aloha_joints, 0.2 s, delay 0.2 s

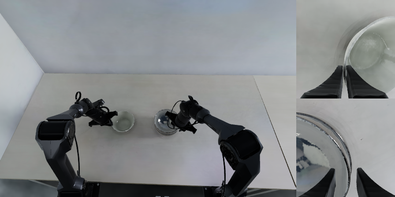R joints 29 104 -67 5 52 58, 304 -129 91, 5 9 -100, -54 -83 -10, 26. L joints 1 108 -59 -34 46 12, 339 231 58, 8 -37 -93, 23 -90 38, 4. Camera -88 4 936, 56 2 -83, 2 -100 -1
[0.021, 1.881, -1.030, -0.591, 0.802, 0.207, 0.04, 0.509, 1.819, -1.165, 0.080, 0.916, 1.015, 0.26]

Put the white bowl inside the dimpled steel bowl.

[-0.077, 1.725, -1.158, -0.493, 0.998, -0.053, 0.00, 0.442, 1.655, -1.216, 0.071, 1.124, 0.963, 0.42]
